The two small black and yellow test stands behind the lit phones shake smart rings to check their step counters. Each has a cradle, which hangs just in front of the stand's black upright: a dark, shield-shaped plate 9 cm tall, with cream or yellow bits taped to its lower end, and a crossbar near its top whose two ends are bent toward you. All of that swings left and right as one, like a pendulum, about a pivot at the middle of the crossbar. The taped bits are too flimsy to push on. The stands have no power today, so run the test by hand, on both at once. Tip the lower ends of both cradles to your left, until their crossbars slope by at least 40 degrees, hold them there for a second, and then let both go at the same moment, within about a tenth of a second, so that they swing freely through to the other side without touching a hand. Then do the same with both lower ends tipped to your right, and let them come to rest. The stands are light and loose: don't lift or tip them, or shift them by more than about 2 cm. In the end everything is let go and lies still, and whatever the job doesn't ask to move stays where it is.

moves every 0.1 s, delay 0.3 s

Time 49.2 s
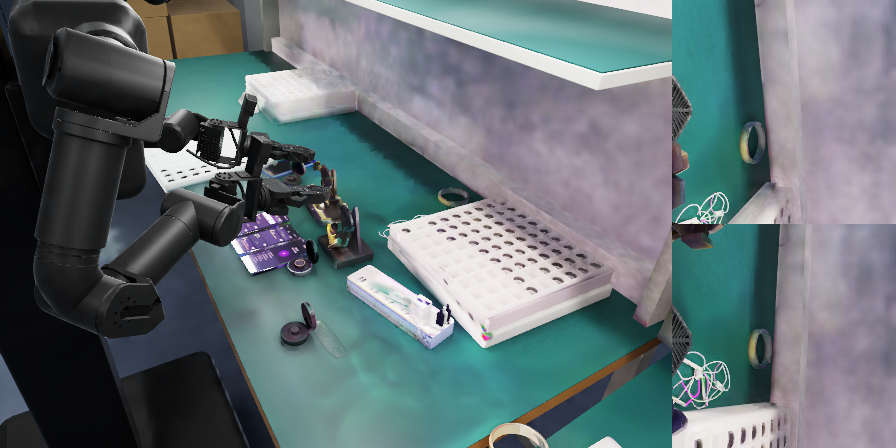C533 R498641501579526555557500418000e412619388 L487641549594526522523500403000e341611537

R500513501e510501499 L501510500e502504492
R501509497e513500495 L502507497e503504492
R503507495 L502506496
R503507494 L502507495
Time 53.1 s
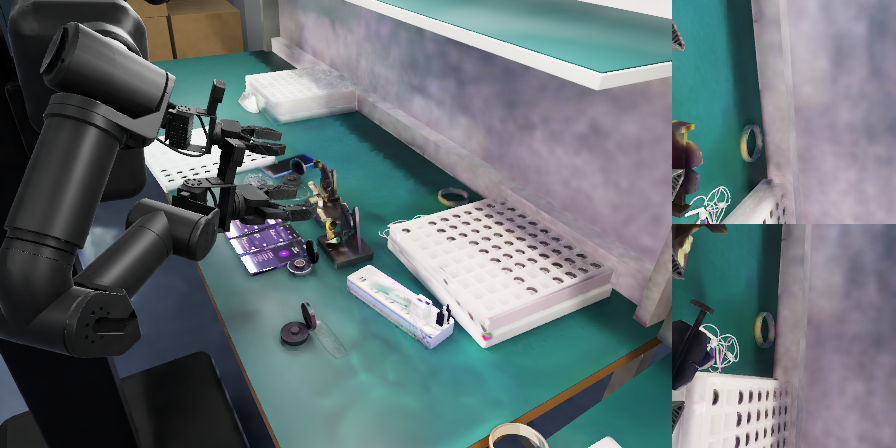C533 R488634481579526556558500418075e413605365 L470632548594526522523500403075e325599534

hold
hold
hold
hold
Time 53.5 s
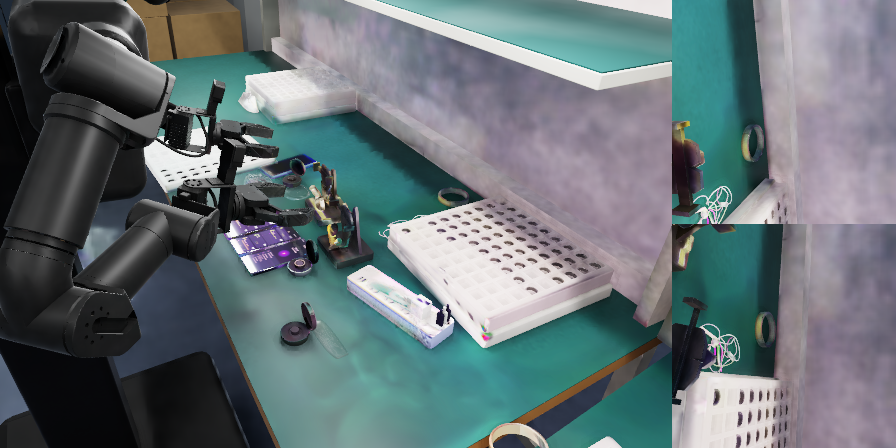C533 R488635481579526555558500418108e413605364 L470632548594526522523500403108e325599534

hold
hold
hold
hold
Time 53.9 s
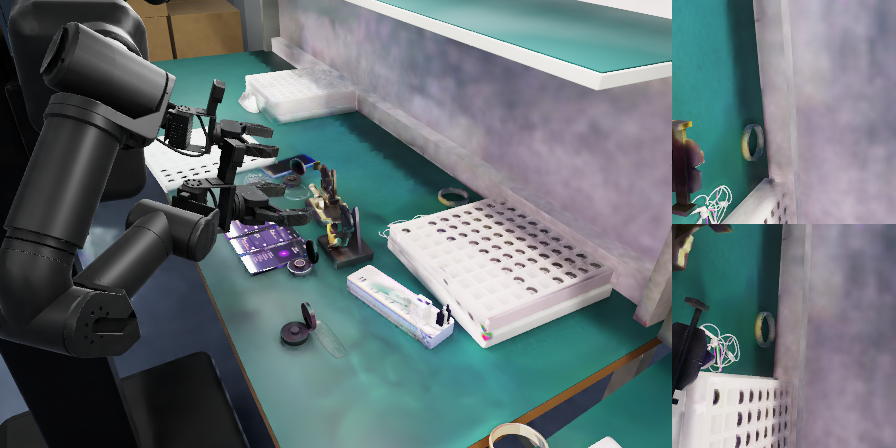C533 R488634481579526555557500418108e413605365 L470632548594526522522500403108e325599534

hold
hold
hold
hold
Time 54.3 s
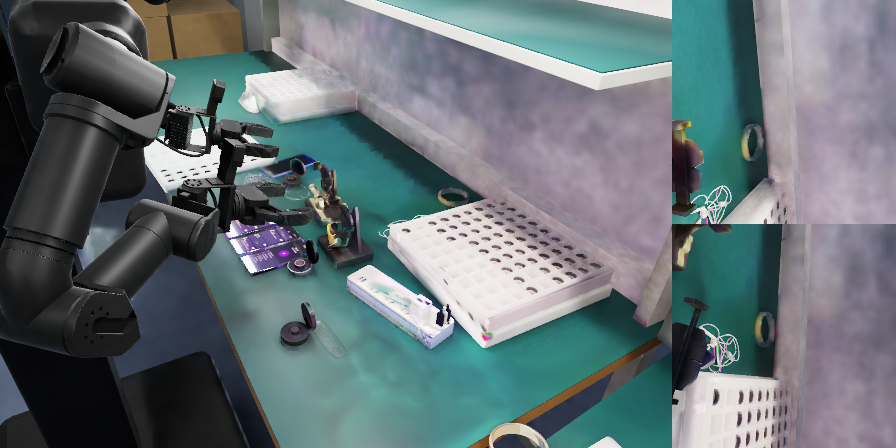C533 R488634481579526555557500418108e413605365 L470632548594526522522500403108e325599534

hold
hold
hold
hold
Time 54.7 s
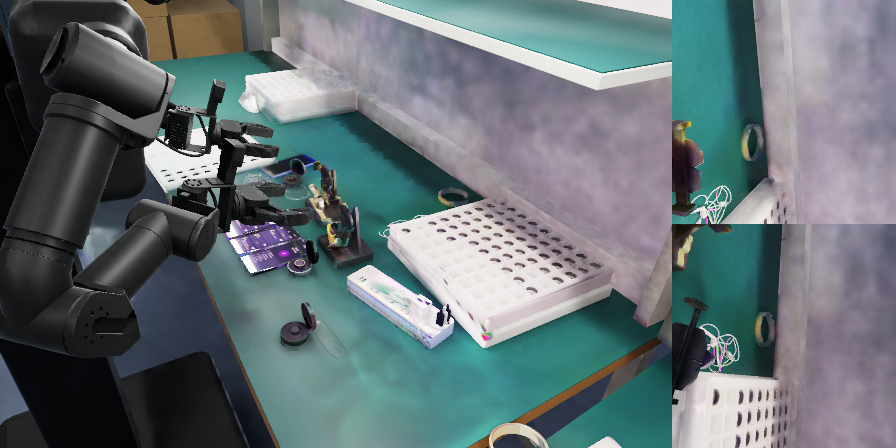C533 R488634481579526555557500418108e413605365 L470632548594526522522500403108e325599534

done
